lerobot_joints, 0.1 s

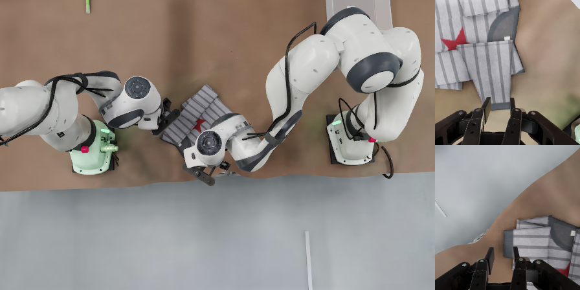R joints 60 29 43 -120 -29 138 -25, -124 33 89, -1 -1 -100, 55 83 -1, 35. L joints -48 -22 -43 -173 -30 152 77, 53 237 95, 2 2 -100, -66 75 0, 34. Camera -287 13 1303, 18 0 -98, -4 -100 -1
{"right_j1.pos": 60.1, "right_j2.pos": 28.9, "right_j3.pos": 42.6, "right_j4.pos": -120.4, "right_j5.pos": -28.5, "right_j6.pos": 138.3, "right_j7.pos": -25.2, "right_grip.pos": 40, "left_j1.pos": -48.2, "left_j2.pos": -21.8, "left_j3.pos": -42.8, "left_j4.pos": -173.1, "left_j5.pos": -29.8, "left_j6.pos": 152.4, "left_j7.pos": 77.5, "left_grip.pos": 39}

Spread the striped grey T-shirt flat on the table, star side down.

{"right_j1.pos": 60.3, "right_j2.pos": 28.7, "right_j3.pos": 42.5, "right_j4.pos": -120.7, "right_j5.pos": -28.9, "right_j6.pos": 138.6, "right_j7.pos": -24.1, "right_grip.pos": 39, "left_j1.pos": -48.4, "left_j2.pos": -21.3, "left_j3.pos": -42.9, "left_j4.pos": -173.5, "left_j5.pos": -30.2, "left_j6.pos": 153.4, "left_j7.pos": 77.7, "left_grip.pos": 39}
